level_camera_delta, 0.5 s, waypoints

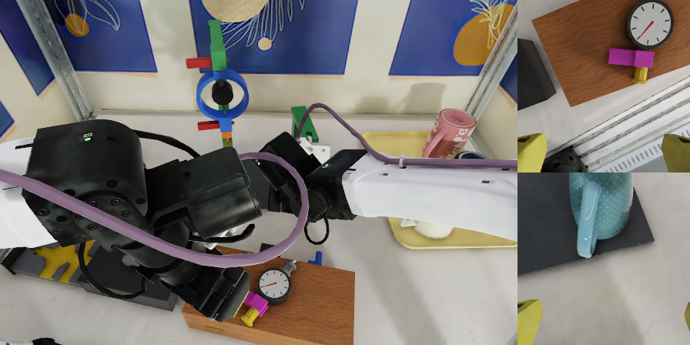R 91 489 413, 13 73 67, 99 -5 -14, 92. L -78 408 200, 14 97 19, 84 -1 -55, 76. Camera 606, -1 71 70, 100 1 0

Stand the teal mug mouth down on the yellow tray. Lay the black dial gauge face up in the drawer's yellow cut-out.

R506483568515486504501 L555521522498513503501
